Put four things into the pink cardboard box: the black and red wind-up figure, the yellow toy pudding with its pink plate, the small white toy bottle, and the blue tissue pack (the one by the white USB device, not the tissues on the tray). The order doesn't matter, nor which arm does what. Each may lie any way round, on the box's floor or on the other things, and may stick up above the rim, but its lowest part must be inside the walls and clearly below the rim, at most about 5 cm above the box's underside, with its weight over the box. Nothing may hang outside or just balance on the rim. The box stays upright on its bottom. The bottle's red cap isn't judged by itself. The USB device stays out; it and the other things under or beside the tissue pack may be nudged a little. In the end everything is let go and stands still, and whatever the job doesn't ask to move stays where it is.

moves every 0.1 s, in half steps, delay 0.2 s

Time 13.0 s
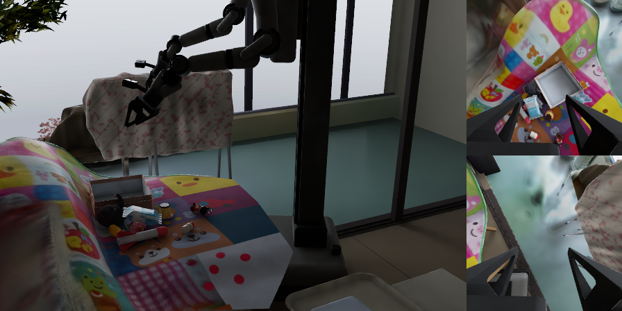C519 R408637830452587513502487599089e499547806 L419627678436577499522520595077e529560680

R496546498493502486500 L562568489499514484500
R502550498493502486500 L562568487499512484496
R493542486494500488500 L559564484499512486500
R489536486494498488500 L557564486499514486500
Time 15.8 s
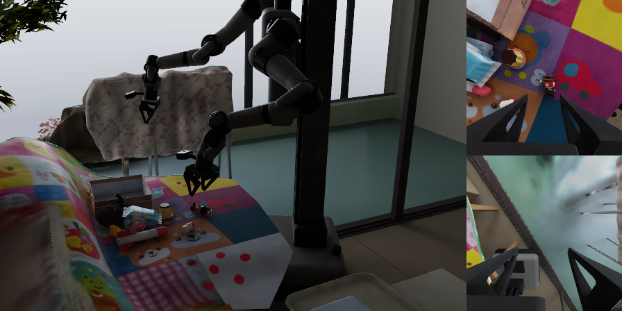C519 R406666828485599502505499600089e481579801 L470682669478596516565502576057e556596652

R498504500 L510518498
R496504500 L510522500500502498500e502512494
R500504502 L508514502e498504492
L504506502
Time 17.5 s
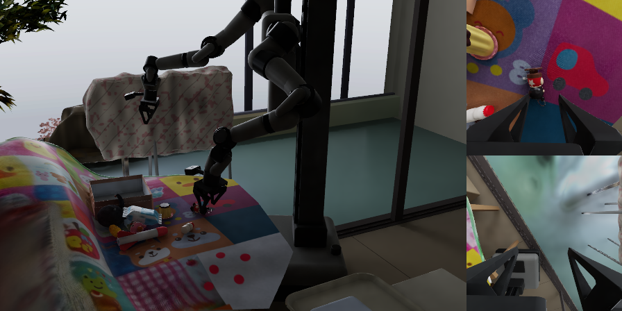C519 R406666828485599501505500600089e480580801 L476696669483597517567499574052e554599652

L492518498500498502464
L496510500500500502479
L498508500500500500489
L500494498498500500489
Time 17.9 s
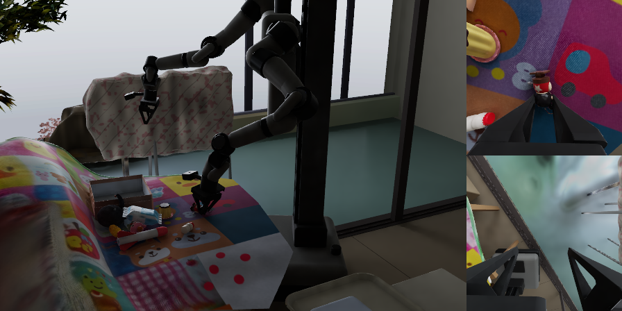C519 R405666828485599501504500600089e480580801 L475700669481597517567499575029e553600653

L504484498500498500489
L502458500
L502440500e509468478
L502438504e507468478
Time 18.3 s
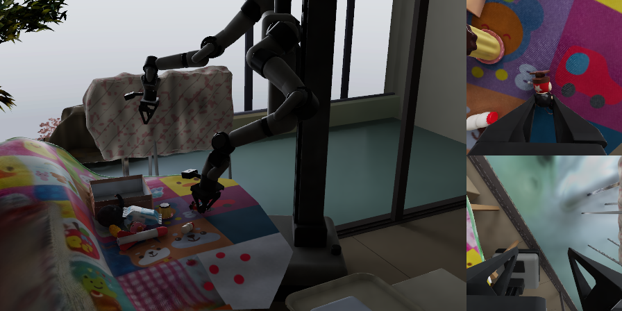C519 R405666828485599501504500600089e480580801 L474696668480596517566500576029e554599652

L504444502
L508470504
L510496508
L510506504
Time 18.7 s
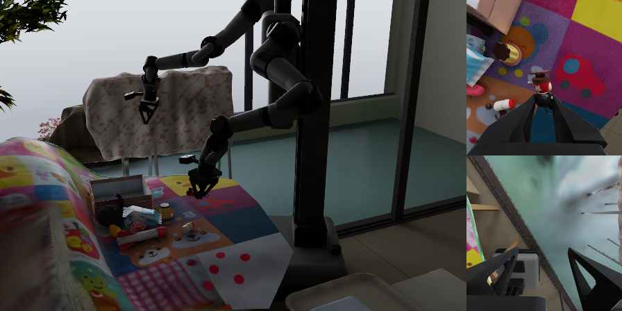C519 R405666828485599501504500600089e480580801 L472684667478596516566502575029e556595649

L506504504
L506502504
L506502502
L502502502
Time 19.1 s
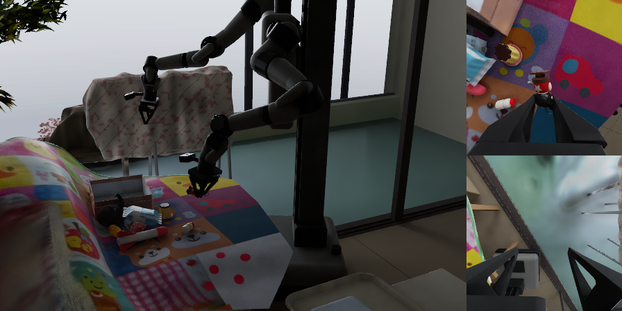C519 R405666828485599501504500600089e480580801 L473684668480597516566501575029e556594649

hold
hold
L474494513500496498490
L449484524500490500490
L434474511496490506490
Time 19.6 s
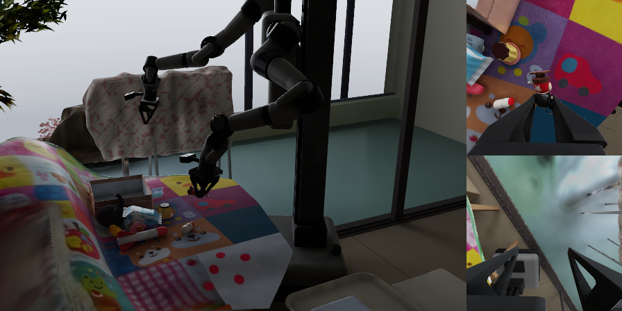C519 R405666828485599501504500600089e480580801 L475686670484597517565497576029e554595649

L422472505496490508490
L429482515498488504490
L423478519498486504490
L440478504496490506490
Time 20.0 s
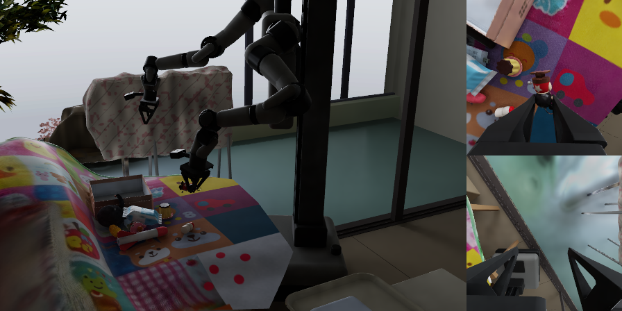C519 R405666828485599501504500600089e480580801 L464682676483597517560496580029e545597650

L438484506496488506490
L437494515496482502490
L425492527500480502490
L438484510498488506490
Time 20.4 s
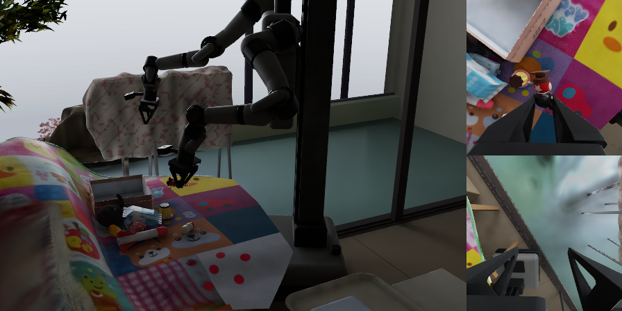C519 R405666828485599501504500600089e480580801 L452680680481597514551497586029e535602655

L442490510496486506490
L439500516496480502490
L429502533500478502490e436526555
L447494518500488504490e457508528
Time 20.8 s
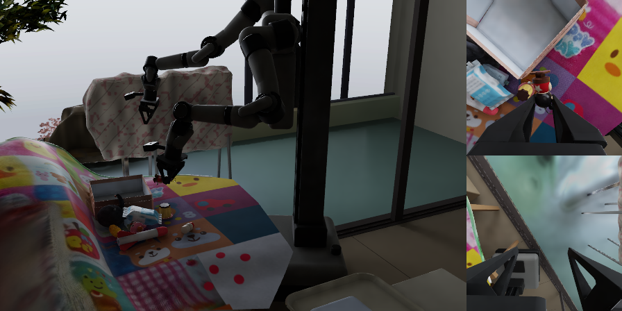C519 R406666828485599501504500600089e480580801 L443679683479597511542499591029e527606662

L445490514500488504490
L439500519498482500490
L429502533500478500490
L449494526500488504490
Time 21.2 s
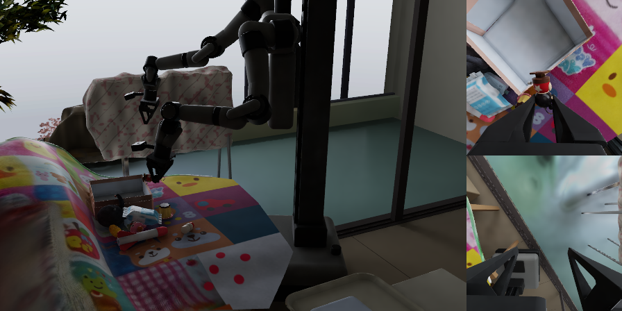C519 R406666828485599501504500600089e480580801 L432679686478597508531500595029e517610670

L449496520498486504490
L441506514496480502490
L431508531500476500490
R500528500 L427514531500480504490
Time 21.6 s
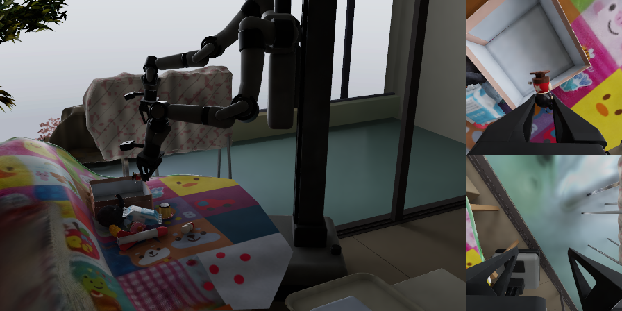C519 R406666828485599501504500600089e480581801 L422681691478597505521500598029e507611682

R500552500 L429528527500482506490e438512553
R500564500 L445546522498484504490
R502550500 L466532511500490502490
R500528502 L480534509500494502490
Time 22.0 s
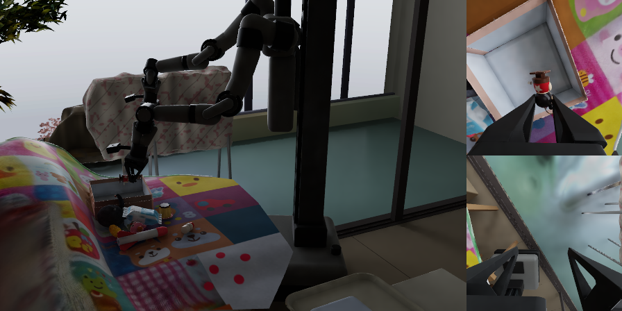C519 R406672828485599501504499600089e480585801 L409684696476597501507500600029e496612692

R498512500 L488540498498494502490e487514517
L488536495496494502490e487504517
L486524507
R492496504e500512498 L482516507
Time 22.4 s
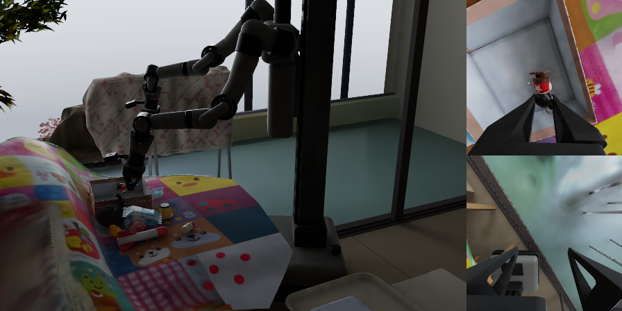C519 R407676827487599500504501600089e480589801 L409692697477597500504501600029e492614697

R494498504e504520498 L486514501
R508508496 L490512498500498502490e490498508
R512514494498500494500 L490510500e490498510
R504512500e492486496 L490514502500496502490
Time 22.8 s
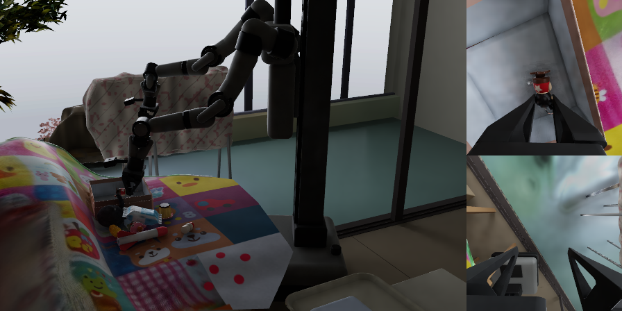C519 R405674828485599502504499600089e480589801 L407696697476597500503501600029e490612699

R498496506e492484496 L492514502
R484482503 L490506500498500502514
R488486502 L490500500498500504514
L492498498500500504511
